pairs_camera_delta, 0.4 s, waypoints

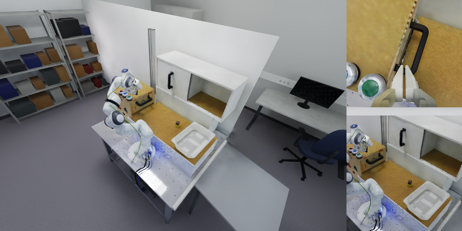R -420 -279 1706, 12 45 89, 92 27 -27, 4. Camera 1257, 6 -75 -66

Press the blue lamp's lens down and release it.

position x=-138 y=-37 z=+37 rotation rx=-2.6 ry=-18.0 rz=-13.4 grip=-1
